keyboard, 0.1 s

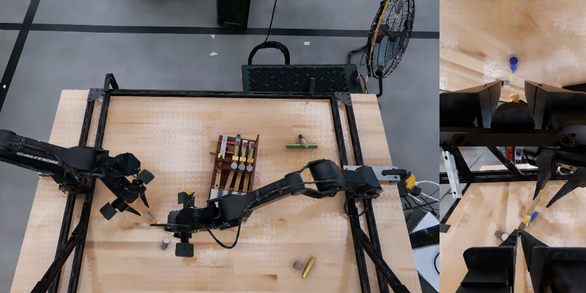R -134 983 182, -77 64 -1, -1 1 100, 5. L -221 988 239, 50 74 -46, 68 0 74, 28. Camera 1040, 2 91 42, 100 -2 0

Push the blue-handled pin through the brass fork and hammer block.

R> a2 s4 q2 x5 L> d1 f3 s1
